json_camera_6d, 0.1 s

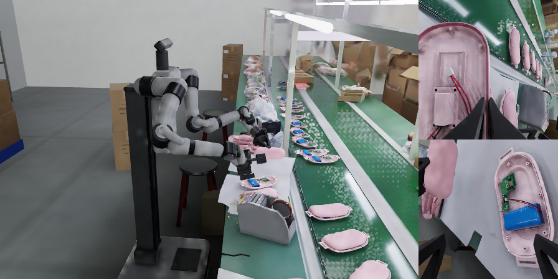R 193 133 1744, 45 27 85, 12 93 -36, 89. L 315 40 1951, 54 69 -49, 6 -61 -79, 4. Base. Camera 842, 0 -94 -34
{"right": {"position": [0.193, 0.133, 1.744], "rotation": [0.887, -0.261, -0.380, 0.118, 0.925, -0.360], "gripper": 0.089}, "left": {"position": [0.315, 0.040, 1.951], "rotation": [0.842, -0.396, 0.366, 0.057, -0.609, -0.791], "gripper": 0.004}, "base": [0.000, 0.000, 0.000]}

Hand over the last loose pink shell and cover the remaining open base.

{"right": {"position": [0.206, 0.113, 1.769], "rotation": [0.879, -0.141, -0.456, 0.065, 0.982, -0.177], "gripper": 0.090}, "left": {"position": [0.311, 0.037, 1.921], "rotation": [0.854, -0.317, 0.413, 0.029, -0.763, -0.646], "gripper": 0.000}, "base": [0.000, 0.000, 0.001]}
